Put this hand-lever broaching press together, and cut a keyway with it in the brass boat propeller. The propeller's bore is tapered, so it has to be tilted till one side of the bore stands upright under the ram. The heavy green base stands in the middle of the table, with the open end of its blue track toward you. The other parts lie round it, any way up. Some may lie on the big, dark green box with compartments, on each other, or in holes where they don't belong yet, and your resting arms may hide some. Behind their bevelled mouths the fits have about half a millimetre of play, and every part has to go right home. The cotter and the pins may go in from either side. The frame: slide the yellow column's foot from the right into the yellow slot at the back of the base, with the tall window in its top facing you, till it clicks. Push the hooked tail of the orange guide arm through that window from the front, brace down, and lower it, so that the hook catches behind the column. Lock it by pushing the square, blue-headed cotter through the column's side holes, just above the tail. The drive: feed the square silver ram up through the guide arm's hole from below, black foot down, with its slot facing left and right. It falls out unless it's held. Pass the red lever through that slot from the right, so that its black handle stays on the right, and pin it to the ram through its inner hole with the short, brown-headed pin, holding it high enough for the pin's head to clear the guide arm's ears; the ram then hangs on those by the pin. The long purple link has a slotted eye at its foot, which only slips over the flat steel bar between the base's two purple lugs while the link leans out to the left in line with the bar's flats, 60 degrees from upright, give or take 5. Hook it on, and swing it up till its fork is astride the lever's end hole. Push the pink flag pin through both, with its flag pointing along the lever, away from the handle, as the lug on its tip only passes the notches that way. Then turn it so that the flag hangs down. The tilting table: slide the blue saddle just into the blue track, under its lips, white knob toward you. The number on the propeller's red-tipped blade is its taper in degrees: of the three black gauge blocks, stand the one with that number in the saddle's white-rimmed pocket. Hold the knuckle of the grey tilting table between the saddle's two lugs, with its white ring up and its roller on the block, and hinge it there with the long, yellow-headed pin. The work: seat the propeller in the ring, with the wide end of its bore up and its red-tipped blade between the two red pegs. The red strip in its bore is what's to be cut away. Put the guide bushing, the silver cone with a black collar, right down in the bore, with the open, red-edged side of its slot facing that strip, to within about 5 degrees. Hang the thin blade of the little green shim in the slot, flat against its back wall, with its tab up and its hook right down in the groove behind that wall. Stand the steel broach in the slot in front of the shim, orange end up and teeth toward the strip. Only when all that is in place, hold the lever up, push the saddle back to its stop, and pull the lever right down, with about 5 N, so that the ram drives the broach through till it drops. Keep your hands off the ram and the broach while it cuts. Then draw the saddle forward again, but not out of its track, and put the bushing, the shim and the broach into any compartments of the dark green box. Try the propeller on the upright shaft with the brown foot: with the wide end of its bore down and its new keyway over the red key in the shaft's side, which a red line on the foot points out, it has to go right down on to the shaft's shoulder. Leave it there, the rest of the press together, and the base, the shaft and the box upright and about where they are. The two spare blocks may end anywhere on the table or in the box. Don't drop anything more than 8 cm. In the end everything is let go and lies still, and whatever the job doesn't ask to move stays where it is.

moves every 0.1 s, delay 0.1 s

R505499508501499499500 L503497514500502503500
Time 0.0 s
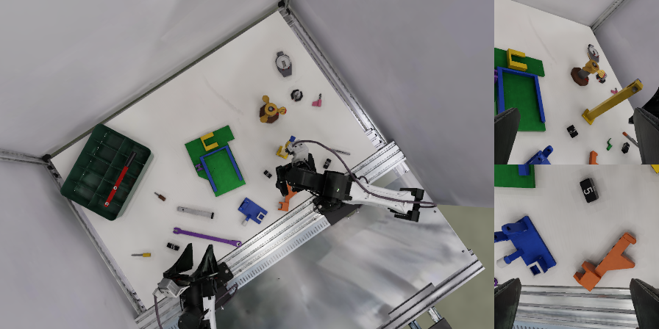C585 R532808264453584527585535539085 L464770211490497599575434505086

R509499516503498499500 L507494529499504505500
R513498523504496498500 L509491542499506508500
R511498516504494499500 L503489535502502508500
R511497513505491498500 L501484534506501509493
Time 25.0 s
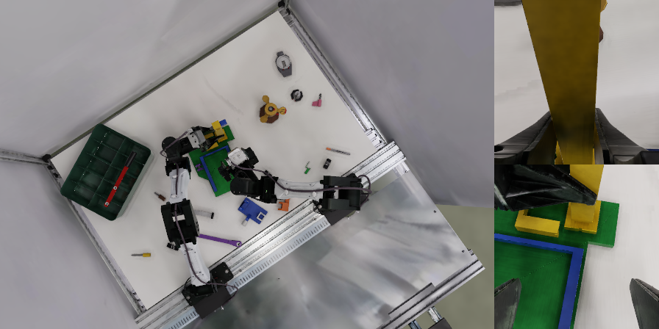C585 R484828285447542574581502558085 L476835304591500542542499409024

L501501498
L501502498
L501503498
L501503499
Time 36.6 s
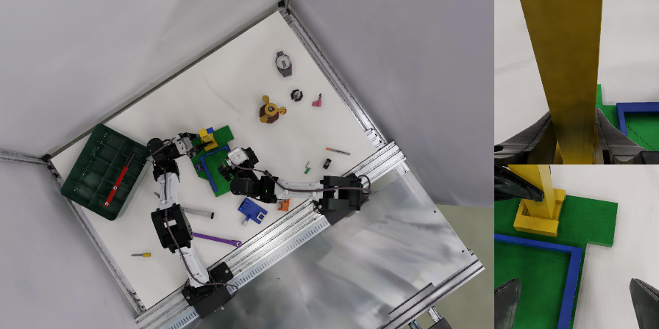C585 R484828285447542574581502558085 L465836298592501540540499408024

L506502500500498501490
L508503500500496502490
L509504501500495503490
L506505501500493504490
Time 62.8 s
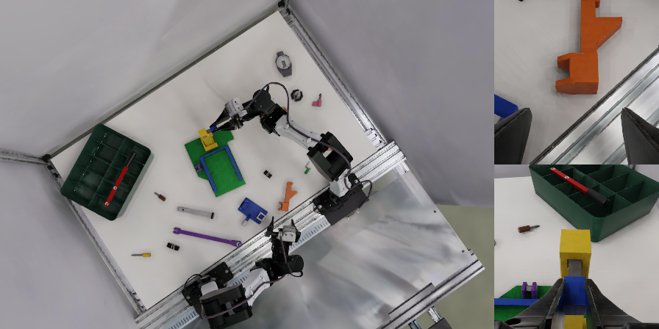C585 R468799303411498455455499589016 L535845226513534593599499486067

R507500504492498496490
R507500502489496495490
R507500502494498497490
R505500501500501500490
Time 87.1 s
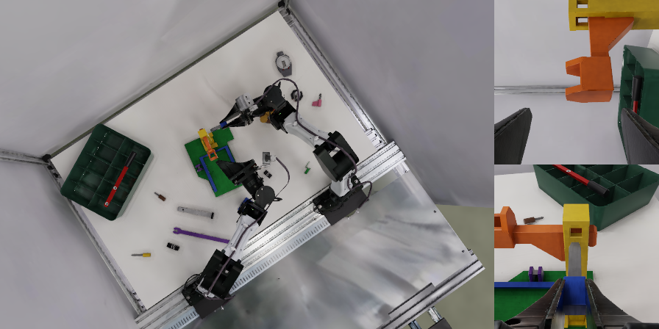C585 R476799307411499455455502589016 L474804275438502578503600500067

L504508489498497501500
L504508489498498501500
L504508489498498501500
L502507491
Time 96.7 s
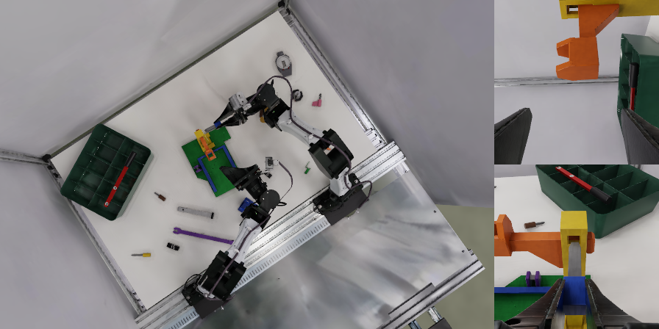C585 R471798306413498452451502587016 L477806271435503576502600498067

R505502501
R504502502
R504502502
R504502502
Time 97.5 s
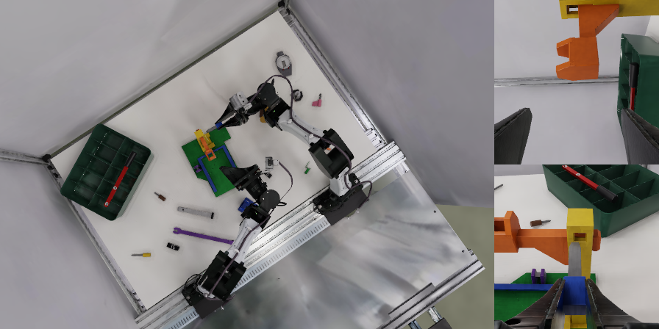C585 R472798306414498450450502586016 L477806271435503576502600498067

hold
hold
hold
R497500498
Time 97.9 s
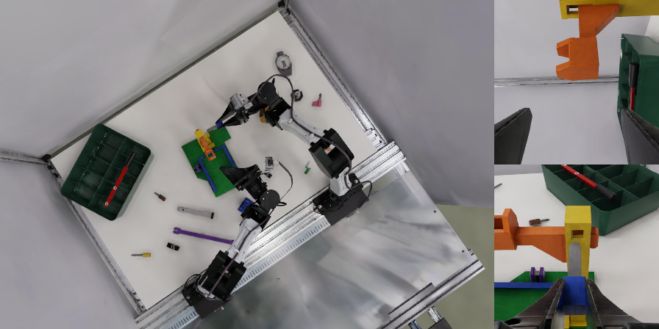C585 R473798307413499450450502586016 L477806271435503576502600498067

R495501496499501500490
R493501494
R491501493
R490501493
R491501495499501501490
R493501498500501502490
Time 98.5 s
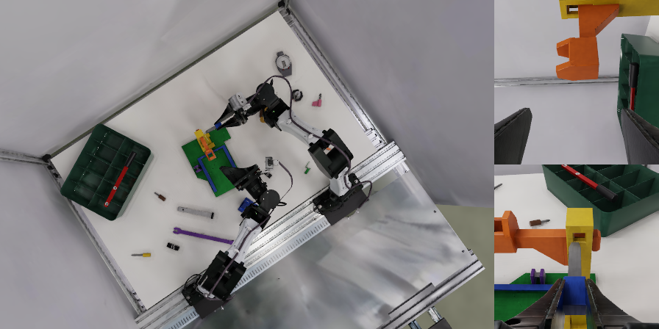C585 R471799305414499450450503586016 L477806271435503576502600498067

R494499500500501503490
R495497499
R496496498
R497495498
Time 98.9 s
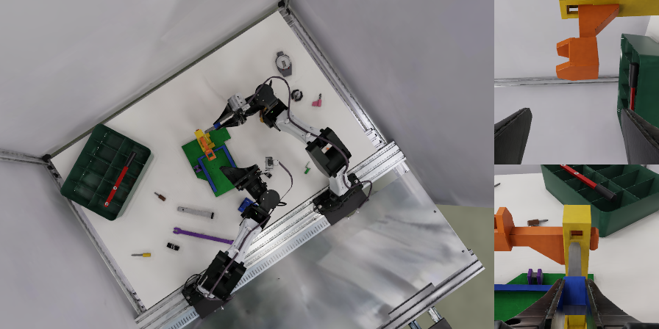C585 R471800306414498450450502586016 L477806271435503576502600498067

R497495498
R497497497
R497498498
R498500498
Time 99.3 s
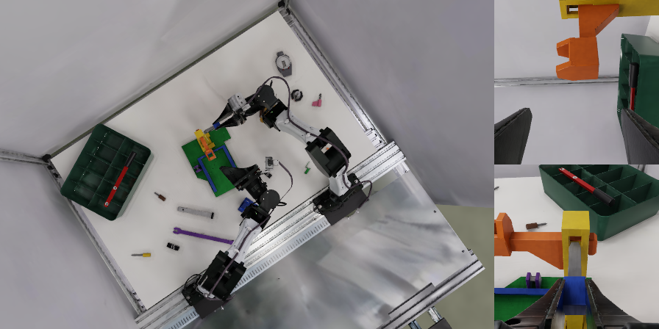C585 R470799306413497450450501587016 L477806271435503576502600498067

hold
hold
hold
R501502500
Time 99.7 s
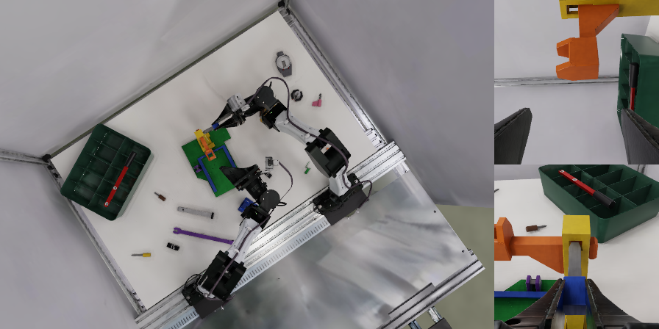C585 R470798305413496450450501587016 L477806271435503576502600498067

hold
R501502500
R501502500
hold
R501502500
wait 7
R498501498
R496501497
R495501497
R493501496
R490501495
R489502495500501499490
R488502495
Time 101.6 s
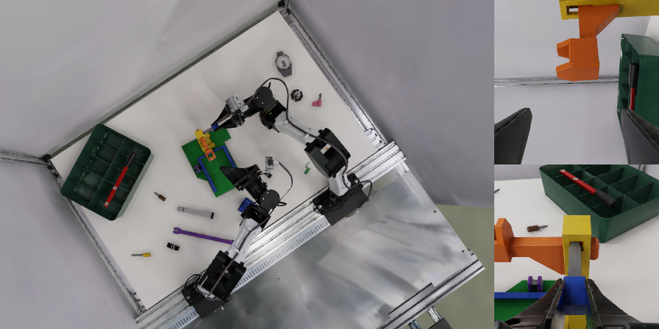C585 R469799304413497451450502587016 L477806271435503576502600498067

R488502495
R488503494
R486503493
R485503492
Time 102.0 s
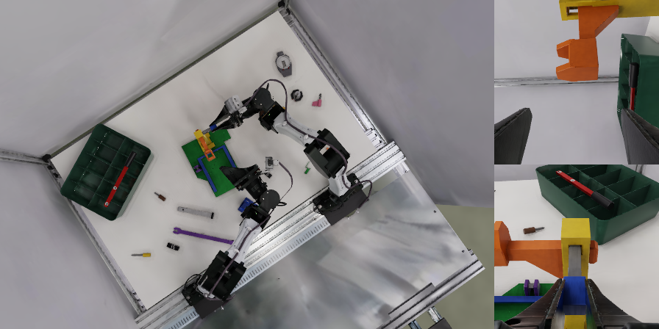C585 R467799304413496452452501588016 L477806271435503576502600498067

R485504492
R485504492
R486504493
R487504493
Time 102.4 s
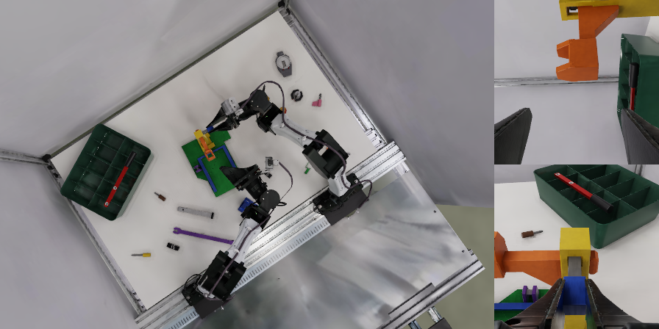C585 R465799302412496452452501588016 L477806271435503576502600498067

R487504493
R487504493
R488504494
R487503493
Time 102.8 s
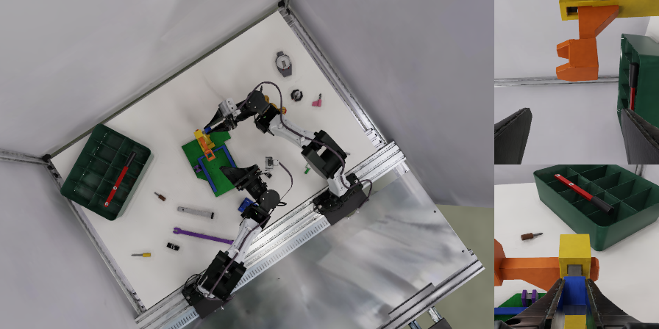C585 R463799302412497452452501588016 L477806271435503576502600498067

R500500500500500500490
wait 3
R498500498501495502490
R496499496502490504490
R494498493502493503490
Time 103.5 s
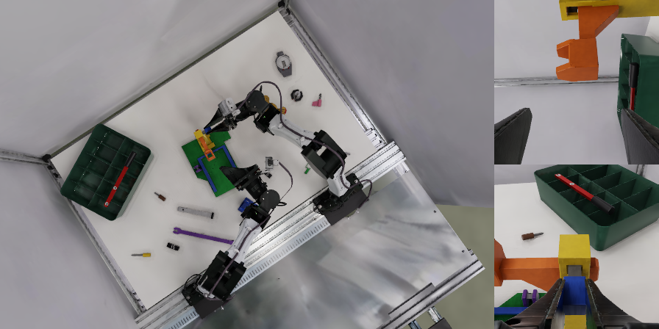C585 R463799302413496451451502587016 L477806271435503576502600498067

R492498491501498501490
R493498489500504499490
R493498488499508498490
R492498490500504499490
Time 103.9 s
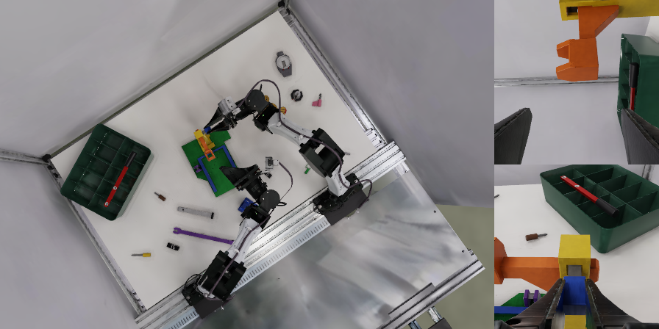C585 R463799302414495450450502586016 L477806271435503576502600498067

R491498492501498501490
R490498492502492502490
R489498493503489503490
R489498490502493502490
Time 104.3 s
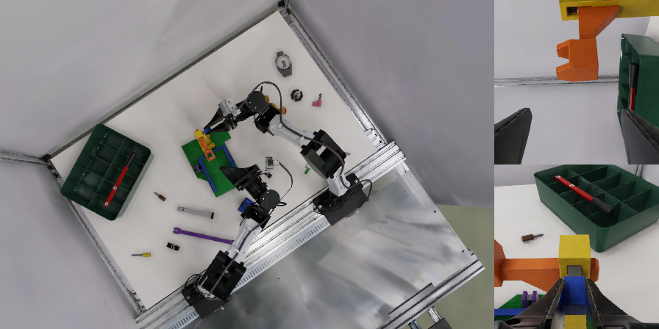C585 R463799302413496451451502587016 L477806271435503576502600498067

R488498488501499501490
R488498487500505500490
R488498486499509499490
R487498488500505500490
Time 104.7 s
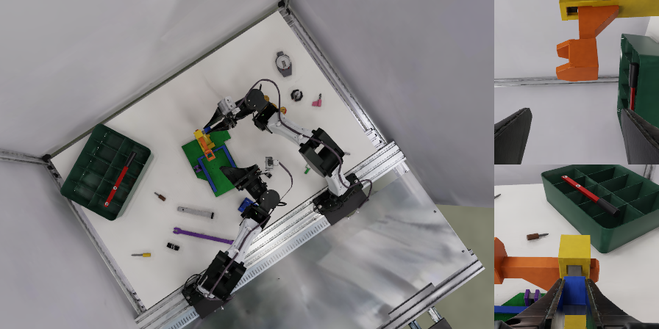C585 R463799302414496449449502586016 L477806271435503576502600498067

R487498490501499501490
R487498490501496501490
R487498489501496501490
R487498489501497501490
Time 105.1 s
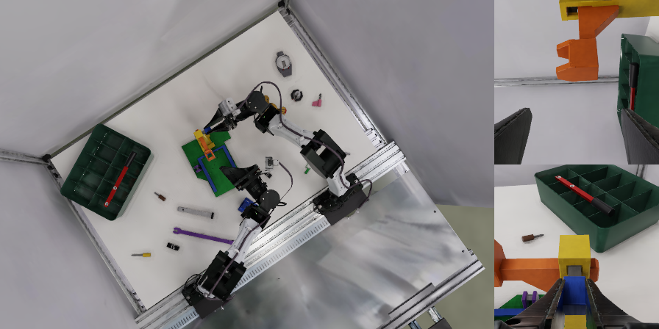C585 R463799302413496452452502587016 L477806271435503576502600498067

R487498489
R489498492
R491498494501498500490
R491498494
R491498495
R492499496501499500490
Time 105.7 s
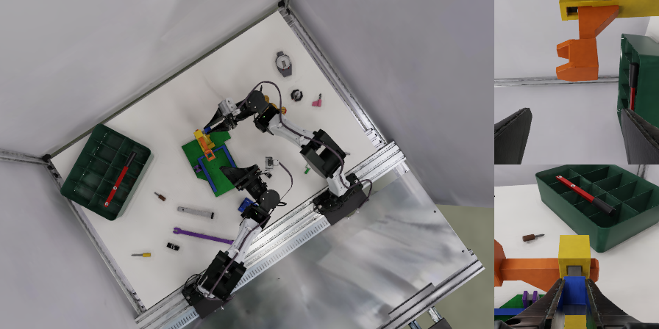C585 R463799302413496451451502587016 L477806271435503576502600498067

R492499496
R492499496
R492499496
R492499496
R492499496
R492499496
R492499496
R492499496
R494498496502495502490
R495498496503491503490
R493497492502494502490
R491497487501499501490
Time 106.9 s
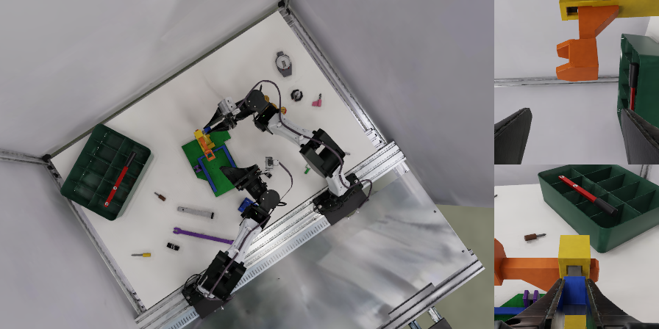C585 R463799302414496449449502586016 L477806271435503576502600498067

R491497486500504500490
R491496486499508499490
R491497487500503500490
R490497489501498501490
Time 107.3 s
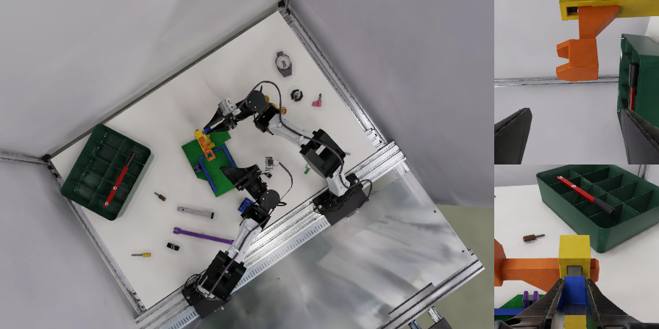C585 R463799302412495452452502588016 L477806271435503576502600498067

R489497490502492502490
R488497490503488503490
R487497488502492502490
R487497486501499501490
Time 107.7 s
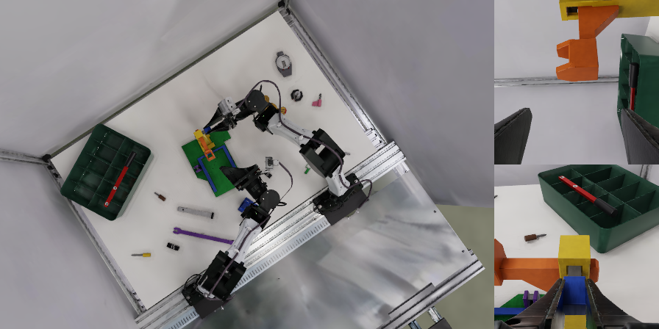C585 R463799302414495449449502586016 L477806271435503576502600498067

R487497485500505500490
R487496484500508499490
R487497486500504500490
R487497487501499501490
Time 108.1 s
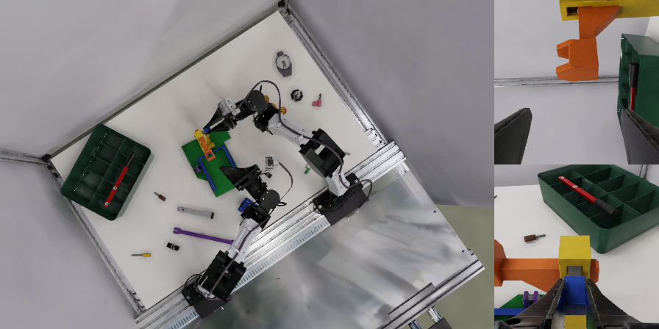C585 R462799302413496451451502587016 L477806271435503576502600498067

R487497488502496501490
R487497488502496501490
R488497488502496501490
R488497488501497501490
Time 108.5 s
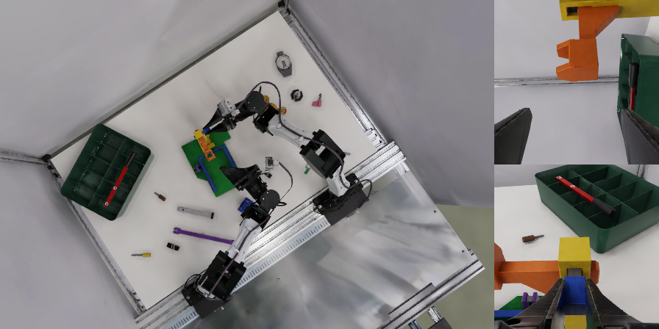C585 R462799301413496452451502587016 L477806271435503576502600498067

R490497491501497501490
R493498493
R494498494
R495498496501499501490
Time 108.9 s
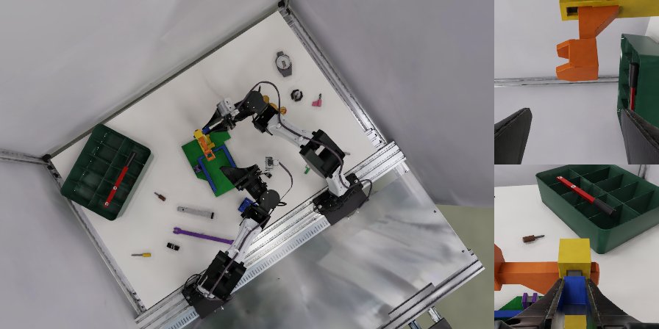C585 R462799301413496451451502587016 L477806271435503576502600498067

R496498497
R496498497
R496498497
R496498497
R496498497
R496498497
R496498497
R496498497
R496498497
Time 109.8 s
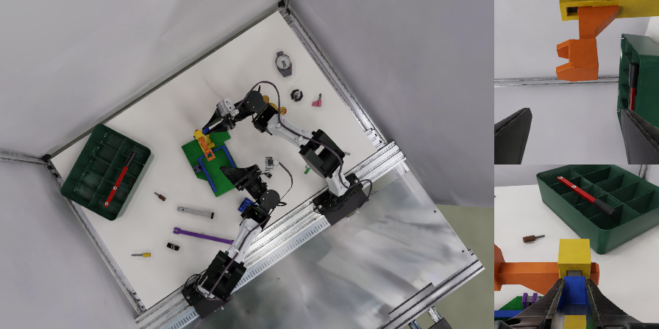C585 R462799301413496451450502587016 L477806271435503576502600498067

R497500498499501499490
R498501498498502498490
R500501498499504498490
R502501499499505498490
R503499500500504499490
R504497501502504500490
R504497501501503500490
R505497501501503500490
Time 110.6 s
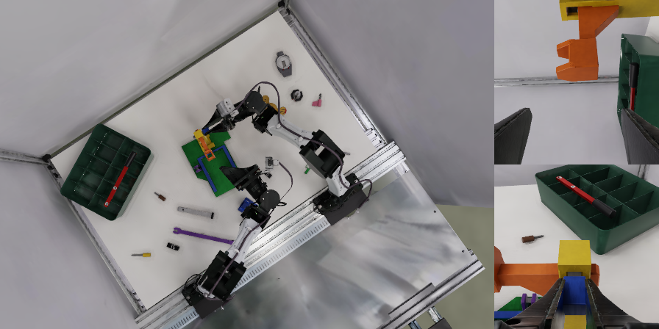C585 R461798301413496451451501587016 L477806271435503576502600498067

R505497501501503500490
R505497501501503500490
R505497501501503500490
R505497501501503500490
R504497501
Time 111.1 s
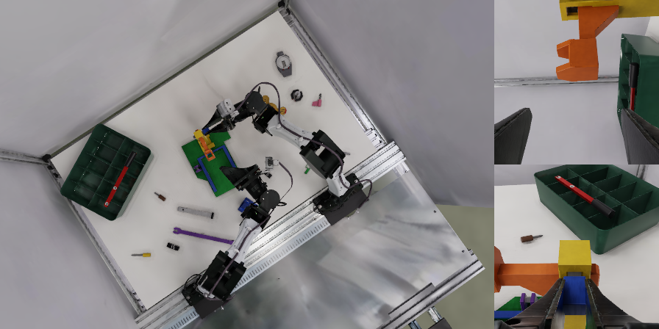C585 R461798301412496452452500588016 L477806271435503576502600498067

R504497501
R503497501
R503497501
R502497501
